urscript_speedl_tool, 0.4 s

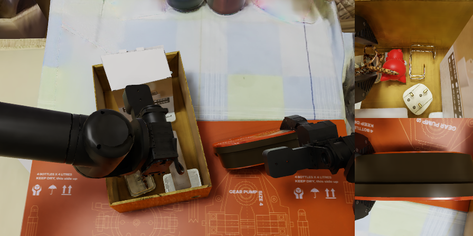R 235 806 255, -10 94 34, -19 -35 92, 55. L -122 799 189, -33 94 -7, 92 34 20, 54. Camera 851, -3 93 36, 100 3 0

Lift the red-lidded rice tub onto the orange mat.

speedl(in_tool([0.000, 0.000, 0.000, 0.00, 0.00, 0.00]), a=5) # right
rq_move(33) # right
speedl(in_tool([-0.001, -0.001, 0.002, 0.00, 0.00, 0.00]), a=5) # left
rq_move(142) # left
